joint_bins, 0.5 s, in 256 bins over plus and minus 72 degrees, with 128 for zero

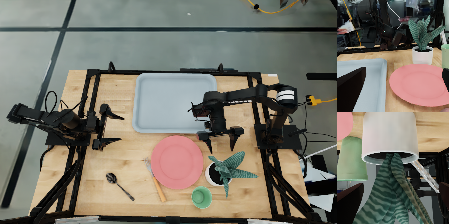R joints -12 109 68 -83 -55 50, -89 -200 133, -87 -15 -47, 16 -99 2, 80. L joints -11 2 2 -1 -9 4, -24 219 199, -5 -100 -3, -100 6 -7, 80. Camera -266 24 925, 40 0 -91, 2 -100 0

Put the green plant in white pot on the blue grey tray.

152 120 109 175 118 171 216 128 128 128 128 128 128 255
